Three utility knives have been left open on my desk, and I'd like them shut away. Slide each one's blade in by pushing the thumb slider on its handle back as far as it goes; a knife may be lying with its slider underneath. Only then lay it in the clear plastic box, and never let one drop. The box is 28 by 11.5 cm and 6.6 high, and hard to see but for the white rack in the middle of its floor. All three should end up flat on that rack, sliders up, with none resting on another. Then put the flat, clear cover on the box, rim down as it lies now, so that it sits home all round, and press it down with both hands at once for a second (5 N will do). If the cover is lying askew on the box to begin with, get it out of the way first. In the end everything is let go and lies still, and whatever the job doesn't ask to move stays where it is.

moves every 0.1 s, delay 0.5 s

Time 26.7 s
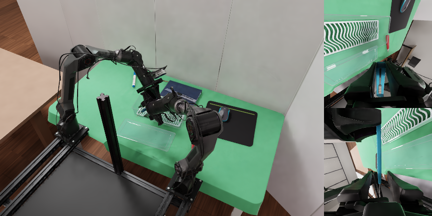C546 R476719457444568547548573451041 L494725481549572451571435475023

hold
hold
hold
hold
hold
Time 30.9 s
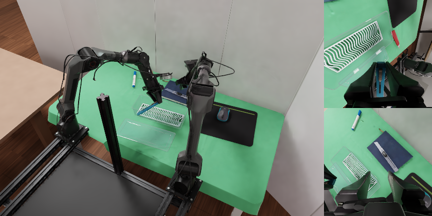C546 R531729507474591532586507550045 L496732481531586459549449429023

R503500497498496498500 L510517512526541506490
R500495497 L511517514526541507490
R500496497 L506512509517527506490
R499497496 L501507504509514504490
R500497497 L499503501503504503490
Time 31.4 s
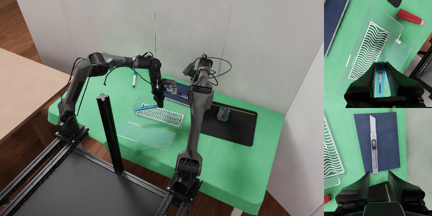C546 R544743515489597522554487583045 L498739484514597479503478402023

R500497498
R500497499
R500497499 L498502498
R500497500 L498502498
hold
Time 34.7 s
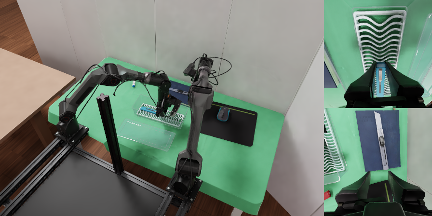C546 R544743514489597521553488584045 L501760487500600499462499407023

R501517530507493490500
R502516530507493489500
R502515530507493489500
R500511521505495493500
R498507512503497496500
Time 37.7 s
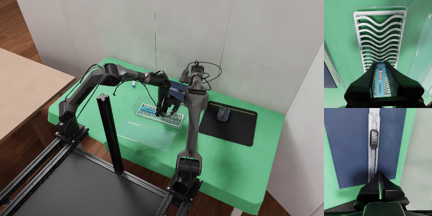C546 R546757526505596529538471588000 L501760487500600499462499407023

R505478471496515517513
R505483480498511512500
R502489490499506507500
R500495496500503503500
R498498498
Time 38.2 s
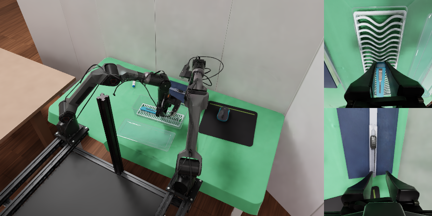C546 R545749524501597526543476587037 L501760487500600499462499407023

R498497499
R498496500
R499496500
R500498500
hold
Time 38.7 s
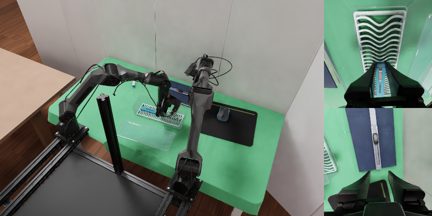C546 R548744518493597523554484582045 L501760487500600499462499407023

hold
hold
R500505509502499497460
R500510518504497494460
R500514526505496491471
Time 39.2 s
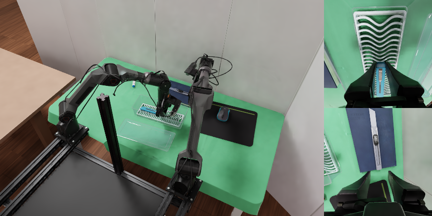C546 R547743518492597524555484582045 L501760487500600499462499407023

R499518530506495489492
R498519531506496489500
R498518531506496489500
R500512522505497492500
R500506512503498495500
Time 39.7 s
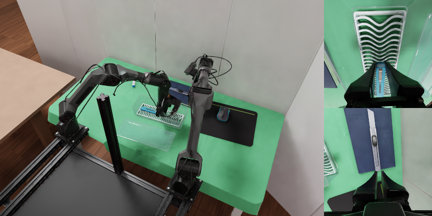C546 R547745521495596526554480582000 L501760487500600499462499407023

R501502507502499497500
R501500506502499497500
R500508505502499498500
R500517505
R499523503
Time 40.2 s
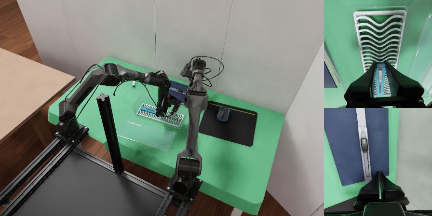C546 R546751529503595531547471583000 L501760487500600499462499407023

R499526501
R499520500
R499513500
R500508500
R500505501
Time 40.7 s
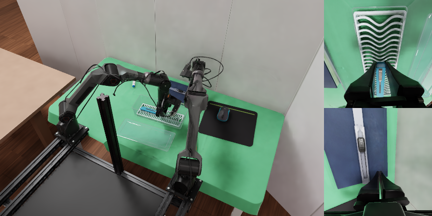C546 R547753531504594533547468583000 L501760487500600499462499407023

R497505494498500499500
R493506487496500499500
R490505482495499500500
R488505479494499500500
R491504485496499500500
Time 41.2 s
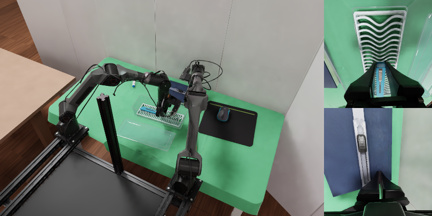C546 R546757531504594533547469583000 L501760487500600499462499407023

R494504492
R497504496
R497504497
R498495498
R499486500
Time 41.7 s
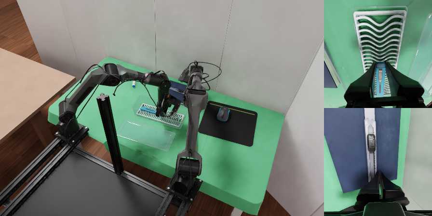C546 R544758526504595530547472584000 L501760487500600499462499407023

R500478501
R501472505
R501474494498504505540
R500478482496508510540
R501480473494511515533
R503477470495514517513
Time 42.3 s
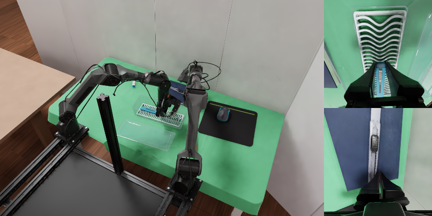C546 R544755525504596528547473584000 L501760487500600499462499407023

R504482480497510512500
R502489490498506506500
R501495496499502502500
R499497498
R499497499
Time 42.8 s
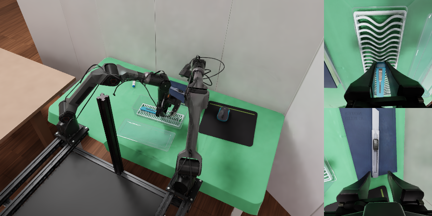C546 R543747520497597524555482581044 L501760487500600499462499407023

R499497499
R499497499
R499497500
R500497500
hold
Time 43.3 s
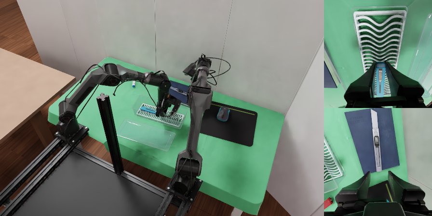C546 R544744516493597522562487577045 L501760487500600499462499407023

hold
hold
hold
hold
R503522504498496500500
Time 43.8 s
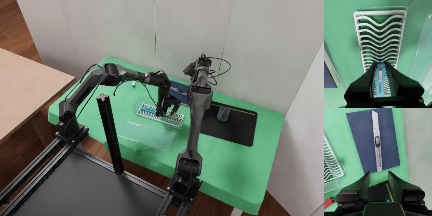C546 R544744516492597522562488577045 L501760487500600499462499407023

R505544509496492500500
R504545508496492500500
R503539502496495500500
R502523499
R502512501
R502510502
R502512500
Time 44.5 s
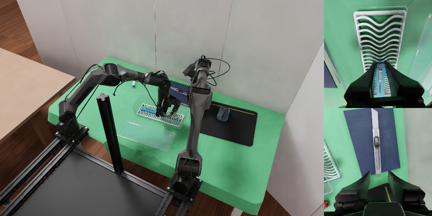C546 R544749518491597521559489580045 L501760487500600499462499407023

R502512499
R502510499
R502507500
R502506501
R501506501
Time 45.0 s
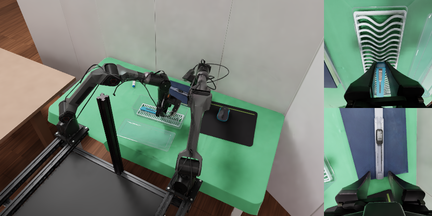C546 R544756518490598518557491582045 L501760487500600499462499407023

R501506500
R501505500
R500504499
R500504499
R500504499
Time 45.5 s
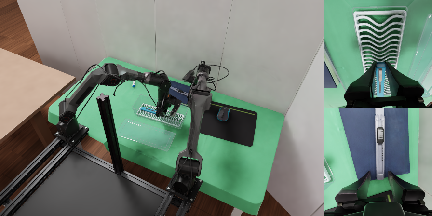C546 R545757518490598518557491582045 L501760487500600499462499407023

R500504499
R500504499
R500503499
R500503499
R500503499
R500503499
R500503499
R500503500
R500502500
R500502500
R500502500
R500502500
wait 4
R500503500 L500500500500499501514
R500505499 L500500500500500501507
R499505499
R500505499
R500505499500500500465 L501482500500500499500
R499505499500500500465 L500463500
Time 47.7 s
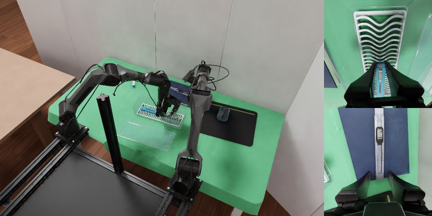C546 R545758518490598518557490582045 L501760487500600499462499407025

R500505499499500499479 L497449502499496497500
R500504499499500499490 L496440505498492494500
R498489498500501500490 L491450510493480493508
R497475497501501501490 L486462515487470494508
R483465492500505506490 L482475517482462495500
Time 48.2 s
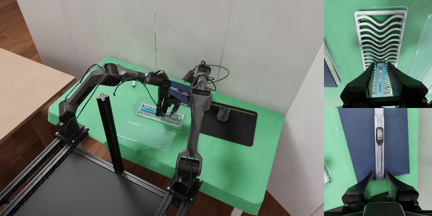C546 R545758518490598519557490582021 L501758487499600499463499407030

R471455487500508511490 L478483518479458496500
R450450482499513518490 L479484517478457495500
R434447479498517524490 L480482516478457494500
R425449475496520527490 L483480517478456493500
R423450473494521528490 L486478519479456493500
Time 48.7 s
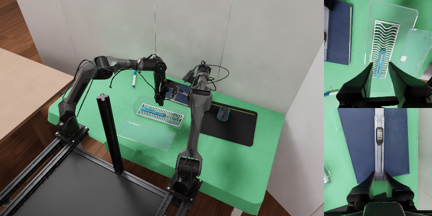C546 R544758517489598518558491581021 L498739493509599492491492401037

R427450470492523528490 L487477521479456492500
R430449468491524527490 L487475521479456492500
R433448465488525527490 L487474523478456491500
R434448462486526527490 L487473524478456491500
R437448459484526528490 L485473526478457491500
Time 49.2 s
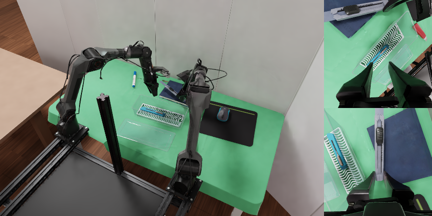C546 R521749505465593512574520564021 L487732503524593473549464421037

R440448457482527528490 L484472527478457490500
R459457473489518519490 L491480518485471493500
R477466489497509511490 L498488509493485495500
R490472500503503505490 L503494501498495497500
R494475502505501503490 L504496498
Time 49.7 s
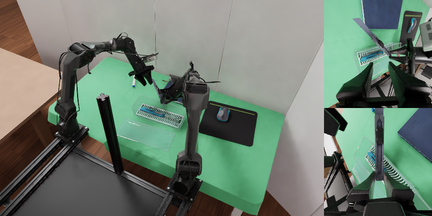C546 R498739490441580509579554529021 L481724512547583470578445471037

R495475502505500502490 L504496499
R495476502505500502490 L504496499
R495480501505499502490 L503497499
R496486501503499502490 L502498499
R497492500
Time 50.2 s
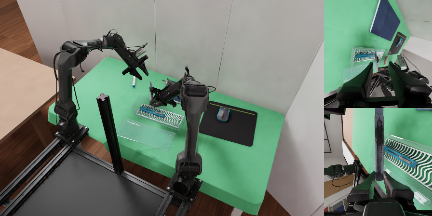C546 R486733481430571511571570502021 L477719518560575474579439505037

R498496500
R499498500
hold
hold
hold
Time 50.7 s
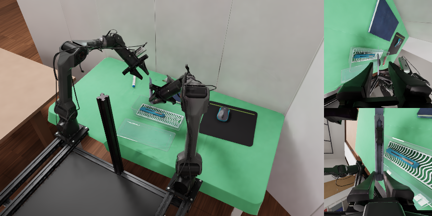C546 R485728482429569515570571505021 L478718518562574475578437506037

L506508498
L511517496499500500500
L515523495
L516528495498501500500
L516530496498501500500
L516529496498501499500
L511521497
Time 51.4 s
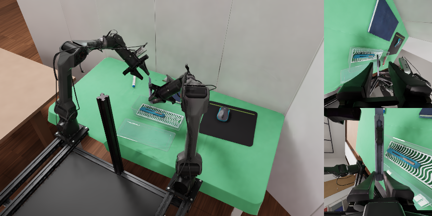C546 R485727482429569514570571505021 L479718518562574475578437506037

L505512499
L501506500499500500472
L500504501500500501472
L500504501500500501485
L500504500
